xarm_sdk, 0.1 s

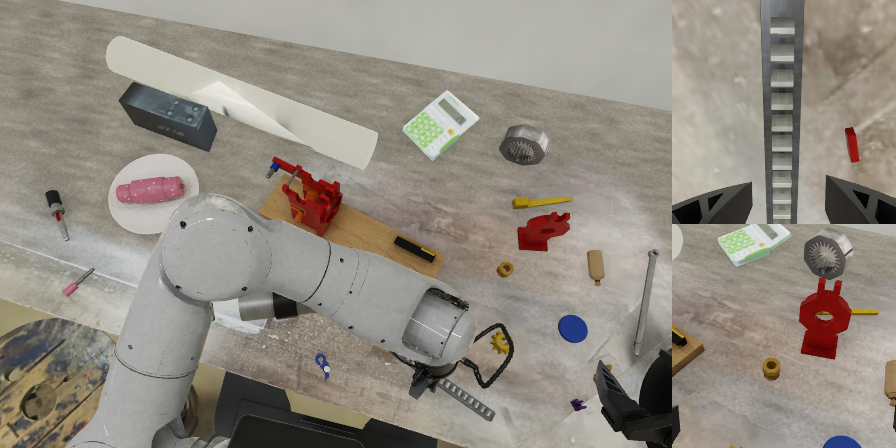R 261 -413 302, 76 31 -58, 38 -92 1, 89. L 231 -192 74, -9 -24 -97, 93 -36 0, 40. Camera 105 -29 965, 38 9 -92, 23 -97 0
right.set_servo_cartesian([261.1, -413.4, 301.7, 179.3, -54.9, 22.9])
right.set_gripper_position(845)
left.set_servo_cartesian([231.1, -191.8, 74.5, -180.0, 14.9, 69.0])
left.set_gripper_position(377)

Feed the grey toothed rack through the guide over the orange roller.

left.set_servo_cartesian([230.5, -192.0, 68.3, -179.9, 14.9, 69.1])
left.set_gripper_position(381)
